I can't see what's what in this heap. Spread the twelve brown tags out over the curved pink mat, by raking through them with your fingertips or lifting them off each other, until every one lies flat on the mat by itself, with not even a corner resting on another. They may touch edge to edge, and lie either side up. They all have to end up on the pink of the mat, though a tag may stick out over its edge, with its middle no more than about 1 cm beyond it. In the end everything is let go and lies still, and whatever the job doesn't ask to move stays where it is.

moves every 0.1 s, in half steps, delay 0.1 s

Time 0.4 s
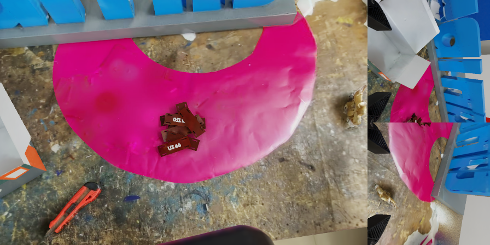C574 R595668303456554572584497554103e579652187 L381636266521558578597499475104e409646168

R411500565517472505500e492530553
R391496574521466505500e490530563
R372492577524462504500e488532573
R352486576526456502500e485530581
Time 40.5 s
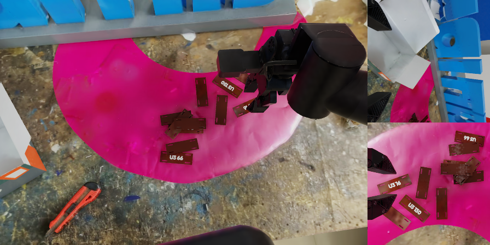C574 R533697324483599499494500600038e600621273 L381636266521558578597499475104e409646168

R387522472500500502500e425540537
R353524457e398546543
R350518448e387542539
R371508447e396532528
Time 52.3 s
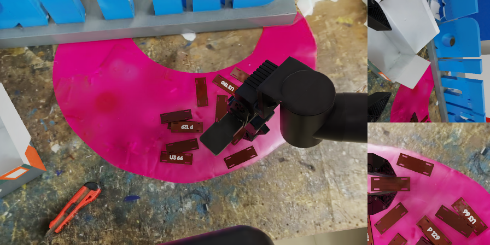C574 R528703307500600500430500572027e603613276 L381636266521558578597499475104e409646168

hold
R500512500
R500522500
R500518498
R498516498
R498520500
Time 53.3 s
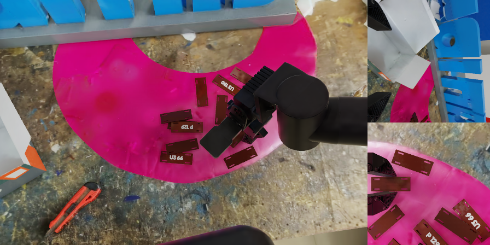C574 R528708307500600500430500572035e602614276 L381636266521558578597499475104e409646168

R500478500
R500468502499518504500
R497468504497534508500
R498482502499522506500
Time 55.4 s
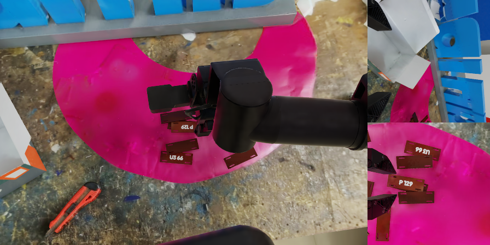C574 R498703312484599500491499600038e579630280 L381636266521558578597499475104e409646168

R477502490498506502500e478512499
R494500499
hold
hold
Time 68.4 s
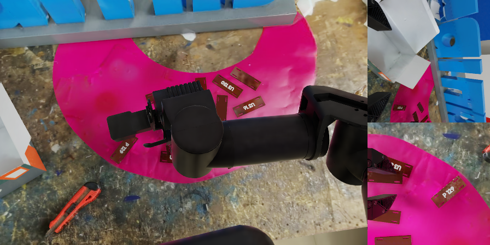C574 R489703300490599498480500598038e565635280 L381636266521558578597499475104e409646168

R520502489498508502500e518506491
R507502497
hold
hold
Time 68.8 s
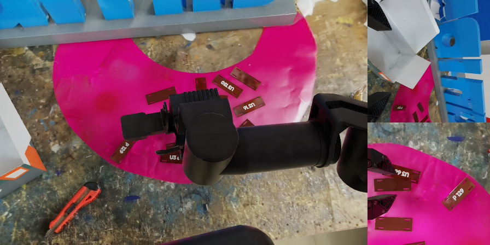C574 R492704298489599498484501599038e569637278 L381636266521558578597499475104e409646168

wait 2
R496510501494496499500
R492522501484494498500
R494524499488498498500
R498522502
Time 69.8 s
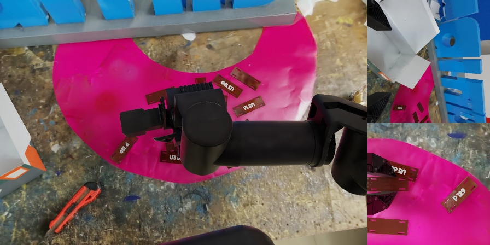C574 R490708299490599492481506598027e567638278 L381636266521558578597499475104e409646168

R503492496507500497491
R503480496517502495491e493494507
R498470498512484498490
R495470493502464500490
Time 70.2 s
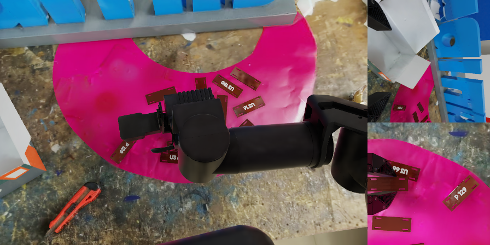C574 R490705298492600498477501597027e568636279 L381636266521558578597499475104e409646168

R503468505502466500490
R505468505502474500490
R502482502500486500490
R501482504
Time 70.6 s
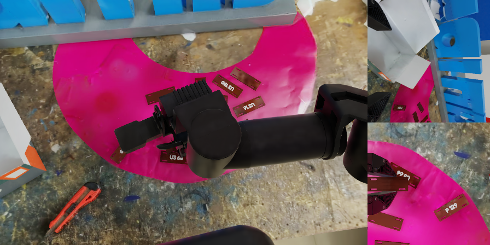C574 R490700298492600497459500591027e570632281 L381636266521558578597499475104e409646168

R502474502
R500480502
R500492502e498486510
Re499490508
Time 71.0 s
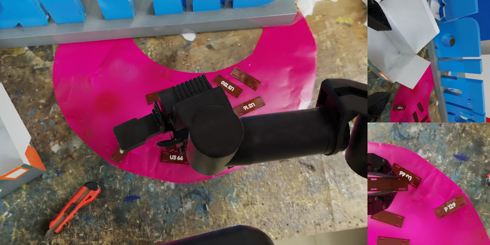C574 R490697298492600496459501591027e571631283 L381636266521558578597499475104e409646168

R501496504
hold
hold
hold
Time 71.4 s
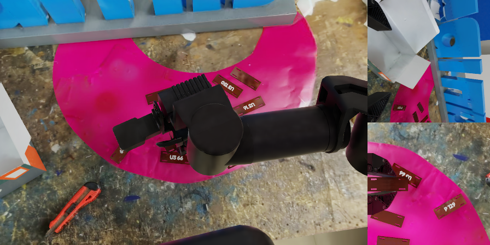C574 R490697298492600496459500591027e571630283 L381636266521558578597499475104e409646168

hold
R510504504e506498499
R535512512500500498490e530498493
R567522523e559496485
R597530527498502498490e585492473
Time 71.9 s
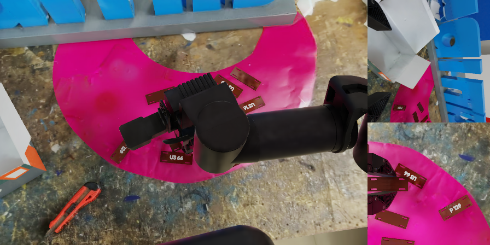C574 R497699301493600497458500591027e578628281 L381636266521558578597499475104e409646168

R619532529e601486461
R632530523e611478451
R638524514e610468443
R633518507e603460439
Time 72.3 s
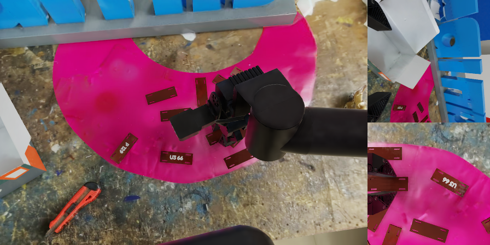C574 R522705305494600496459501591027e598624273 L381636266521558578597499475104e409646168

R619510501e589458439
R602502496502500500490e574458443
R576498492e554464454
R546496493e533476471
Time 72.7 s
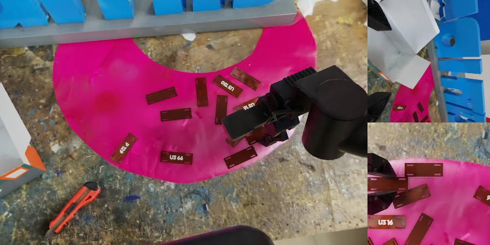C574 R543706305494600497459500591027e612617263 L381636266521558578597499475104e409646168

R517498497e512490488
hold
hold
hold
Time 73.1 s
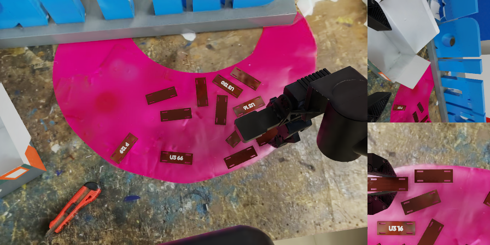C574 R545706304494600497459500591027e615615260 L381636266521558578597499475104e409646168

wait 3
R500508502
R500518502
R500518500
R499510496500500502514
R498504500500500502513
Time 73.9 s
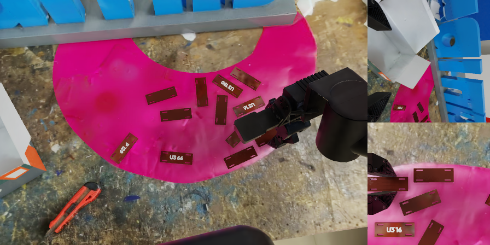C574 R545708304493600497459500591028e615616260 L381636266521558578597499475104e409646168

R502488500500500500510
R502476500
R502470502500502500540
R502470502500502500540
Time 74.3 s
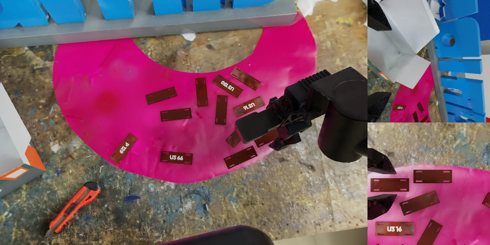C574 R545705304492600496459500591048e616615260 L381636266521558578597499475104e409646168

R499468504500500500540
R499468504500500500537
R501480504502500500526
R502494502502500498515
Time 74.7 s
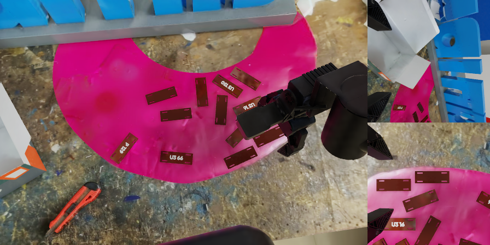C574 R545699304492600497459500591097e616613260 L381636266521558578597499475104e409646168

R500500502500500498505
hold
hold
hold
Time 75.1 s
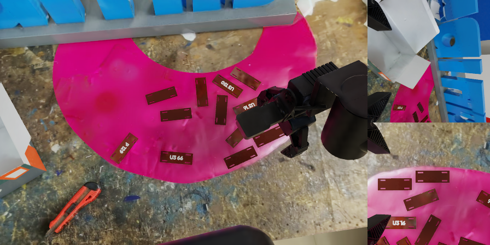C574 R545699304493600497459500591103e617612259 L381636266521558578597499475104e409646168

hold
R505494493500496500500e507494493
R515480468504484501500e524478473
R526464435507468497500e542456450
R533450404507456495500e549438433
R533442378505448495500e551424419
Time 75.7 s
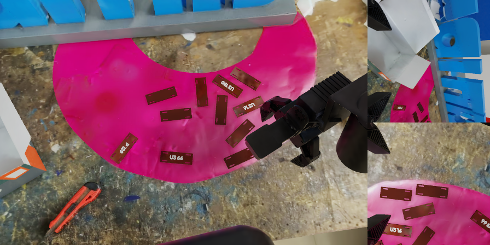C574 R549693293495600500440497580103e623605251 L381636266521558578597499475104e409646168

R533438366503446492500e544418412
R527442371501452492500e531424418
R517452393501462494500e519438432
R509470431499476496500e509458459
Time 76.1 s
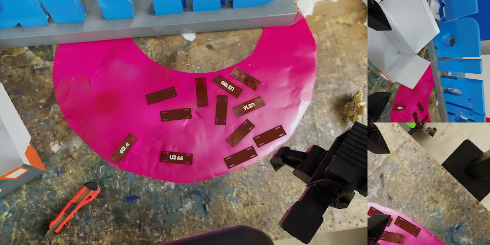C574 R554681268499600501417499555103e630592237 L381636266521558578597499475104e409646168

R505488470498490498500e503482482
R501498494
hold
hold
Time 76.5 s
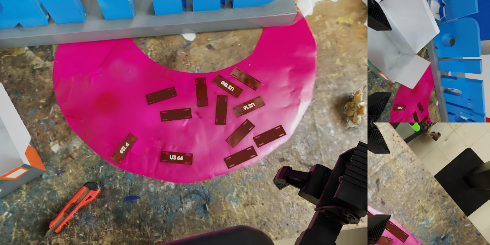C574 R555680264500600500414500551103e630588233 L381636266521558578597499475104e409646168

hold
hold
hold
hold
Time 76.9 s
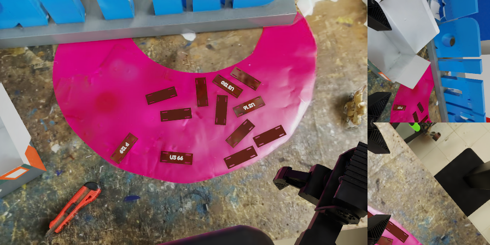C574 R555680264500600500414500551103e630588233 L381636266521558578597499475104e409646168

hold
hold
hold
hold
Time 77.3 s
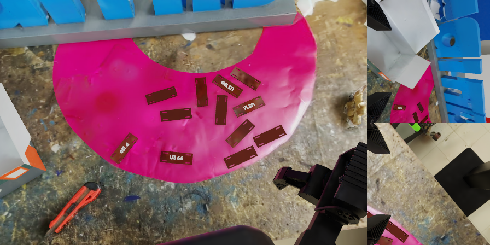C574 R555680264500600500414500551103e630588234 L381636266521558578597499475104e409646168

hold
hold
hold
hold
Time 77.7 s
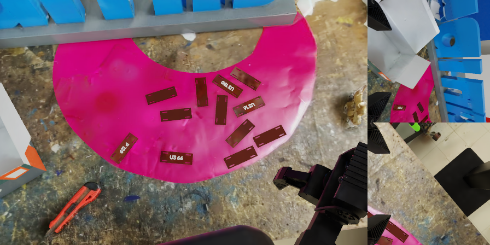C574 R555680264500600500414500551103e630588234 L381636266521558578597499475104e409646168

done
